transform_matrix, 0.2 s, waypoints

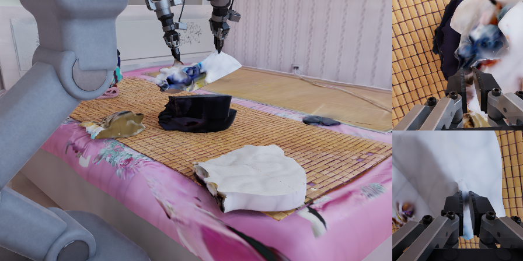R 532 -4 329, 26 30 -92, -20 -91 -35, 11. L 556 264 265, 18 -17 -97, -23 -97 13, 10. Camera -481 -1021 497, 63 71 -32, 75 -66 0
right matrix: 0.944 -0.201 0.261 0.532 -0.276 -0.913 0.299 -0.004 0.178 -0.354 -0.918 0.329; gripper: 0.011
left matrix: 0.957 -0.226 0.182 0.556 -0.196 -0.966 -0.170 0.264 0.214 0.127 -0.969 0.265; gripper: 0.010

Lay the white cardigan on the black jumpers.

right matrix: 0.942 -0.208 0.265 0.566 -0.282 -0.917 0.283 0.005 0.184 -0.341 -0.922 0.329; gripper: 0.000
left matrix: 0.956 -0.252 0.148 0.590 -0.224 -0.957 -0.182 0.287 0.188 0.141 -0.972 0.265; gripper: 0.000
